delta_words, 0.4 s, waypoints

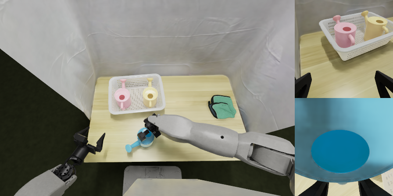R 62 828 208, 14 98 11, -58 -1 82, 40. L -252 740 167, 35 31 88, 93 0 -36, 89. Base. Head 0 64. Camera 926, 1 90 44, 100 -1 0

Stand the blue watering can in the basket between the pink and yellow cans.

R down 1 near 3 tipaway 0 close 40 L right 0 ccw 1 open 1 B500500500
